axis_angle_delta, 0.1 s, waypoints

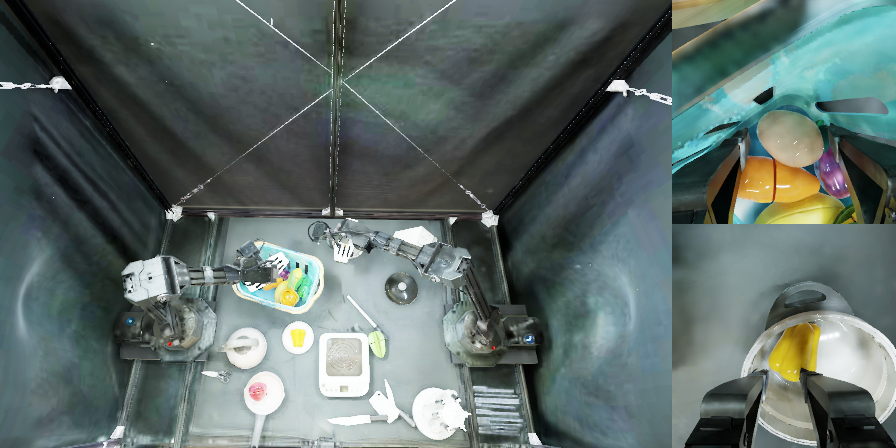R 275 -59 41, 10 -5 -99, 96 -27 11, 26. L 192 216 29, 36 16 -92, 65 -75 13, 60. Camera -209 9 1242, 44 -2 -90, 1 -100 3

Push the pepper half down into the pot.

right position: -0.8 0.6 -0.2; rotation: 0.36 -0.03 0.93 1.7; gripper: 2.6
left position: -0.1 0.1 0.0; rotation: 0.54 0.83 0.16 0.4; gripper: 6.1
